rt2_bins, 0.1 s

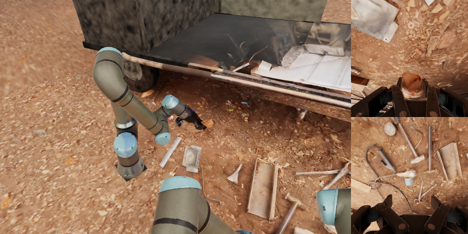R 376 -470 423, 49 -2 -87, 3 100 -1, 88. L 462 308 128, 62 -26 -74, 38 92 0, 47. Camera -256 -338 1103, 45 57 -69, 79 -62 0

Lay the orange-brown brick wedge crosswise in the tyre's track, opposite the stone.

0 128 128 128 128 128 128 0 126 152 128 128 127 135 234
